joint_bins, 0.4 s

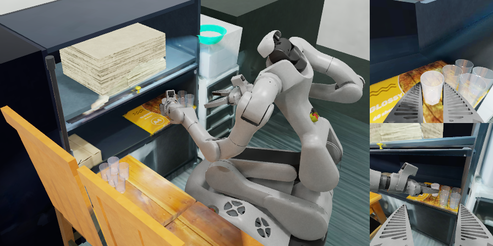R joints -128 3 8 -163 5 -17 7, 336 -252 167, 92 2 -38, 2 -100 -1, 119. L joints 32 -1 38 -86 -2 34 -21, 582 -262 73, 50 -76 -42, -83 -55 0, 49. Camera -221 1463 1256, 31 -76 -56, -93 -38 0

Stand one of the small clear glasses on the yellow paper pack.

128 128 128 128 128 128 128 253 128 128 128 131 128 125 128 93
